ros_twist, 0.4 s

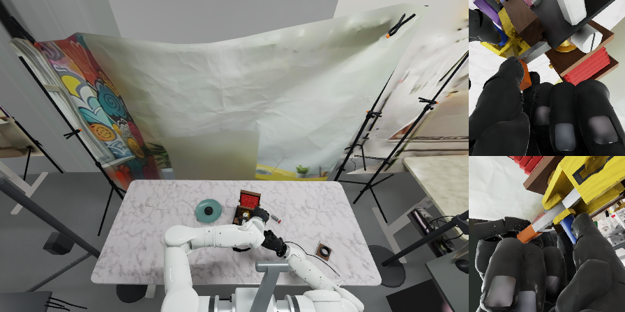R 401 -71 185, 47 81 -35, -9 -36 -93, 12, tips 26 -142 204, 33 -147 186, 12 -122 113, 25 -126 115, 25 -115 98. L 434 -82 241, -3 -8 -100, 97 -23 -1, 14, tips -8 155 186, 2 164 189, -9 130 109, -4 127 98, 8 126 85. Camera -88 66 1320, 69 -1 -73, -1 -100 1

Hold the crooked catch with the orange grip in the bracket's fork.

right_twist: {linear: {x: 0.002, y: 0.000, z: -0.001}, angular: {x: 0.00, y: -0.01, z: 0.00}}
right_gripper: {position: 0.038}
right_thumb: {thumb_x: -0.006, thumb_y: 0.006, thumb_z: 0.004}
right_index: {index_x: -0.002, index_y: -0.008, index_z: 0.007}
right_middle: {middle_x: 0.000, middle_y: 0.000, middle_z: 0.000}
right_ring: {ring_x: 0.000, ring_y: 0.000, ring_z: 0.000}
right_little: {little_x: 0.000, little_y: 0.000, little_z: 0.000}
left_twist: {linear: {x: -0.001, y: 0.001, z: 0.000}, angular: {x: 0.00, y: 0.00, z: 0.00}}
left_gripper: {position: 0.037}
left_thumb: {thumb_x: -0.003, thumb_y: -0.004, thumb_z: 0.002}
left_index: {index_x: -0.003, index_y: 0.006, index_z: 0.003}
left_middle: {middle_x: 0.000, middle_y: 0.000, middle_z: 0.000}
left_ring: {ring_x: 0.000, ring_y: 0.000, ring_z: 0.000}
left_little: {little_x: 0.000, little_y: 0.000, little_z: 0.000}
